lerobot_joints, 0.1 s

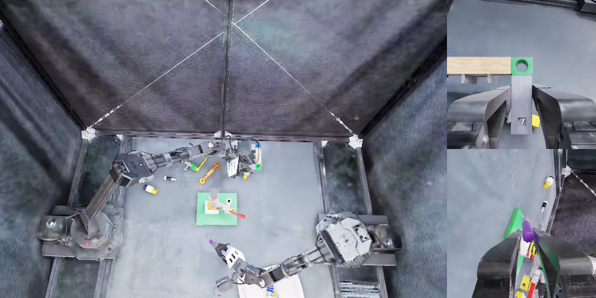R joints 25 23 28 -95 51 48, -48 17 80, 51 73 -45, 28 36 89, 11. L joints 35 42 -11 -71 34 84, 267 -116 66, -10 -81 -58, -99 2 14, 22. Camera -214 17 1256, 43 -1 -90, 2 -100 3
{"right_j1.pos": 25.5, "right_j2.pos": 23.2, "right_j3.pos": 27.6, "right_j4.pos": -94.7, "right_j5.pos": 51.0, "right_j6.pos": 47.9, "right_grip.pos": 18, "left_j1.pos": 35.2, "left_j2.pos": 41.5, "left_j3.pos": -10.8, "left_j4.pos": -70.7, "left_j5.pos": 34.4, "left_j6.pos": 84.0, "left_grip.pos": 37}

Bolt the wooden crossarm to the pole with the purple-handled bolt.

{"right_j1.pos": 25.5, "right_j2.pos": 23.2, "right_j3.pos": 27.6, "right_j4.pos": -94.7, "right_j5.pos": 51.0, "right_j6.pos": 47.9, "right_grip.pos": 0, "left_j1.pos": 35.2, "left_j2.pos": 41.0, "left_j3.pos": -11.0, "left_j4.pos": -71.2, "left_j5.pos": 34.6, "left_j6.pos": 84.4, "left_grip.pos": 0}
